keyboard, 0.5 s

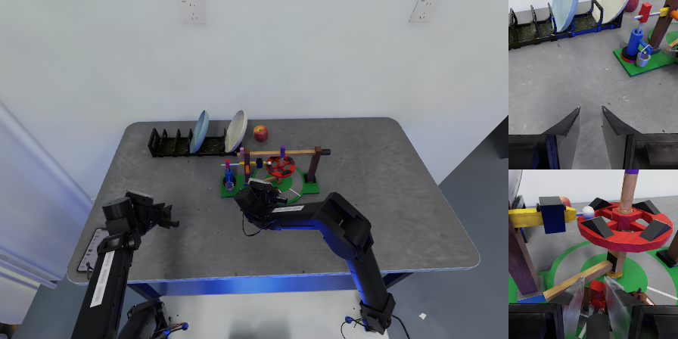R 55 759 547, 25 33 91, 97 -1 -26, 21. L -270 683 404, 24 57 79, 96 0 -29, 21. Camera 832, 1 78 63, 100 -1 0

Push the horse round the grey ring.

R> a12 w12 e6 x1
